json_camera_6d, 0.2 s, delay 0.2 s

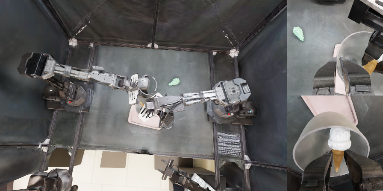R 13 67 847, -17 16 97, -64 73 -24, 15. L 22 -2 855, 71 28 64, -5 93 -35, 5. Camera 1058, 1 -29 -96
{"right": {"position": [0.013, 0.067, 0.847], "rotation": [0.748, 0.663, 0.019, -0.641, 0.730, -0.237], "gripper": 0.015}, "left": {"position": [0.022, -0.002, 0.855], "rotation": [0.698, -0.217, -0.682, -0.054, 0.934, -0.353], "gripper": 0.005}}

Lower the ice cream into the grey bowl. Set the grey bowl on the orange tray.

{"right": {"position": [0.017, 0.071, 0.892], "rotation": [0.734, 0.680, 0.008, -0.660, 0.715, -0.229], "gripper": 0.000}, "left": {"position": [0.022, -0.002, 0.855], "rotation": [0.698, -0.217, -0.682, -0.054, 0.934, -0.352], "gripper": 0.000}}
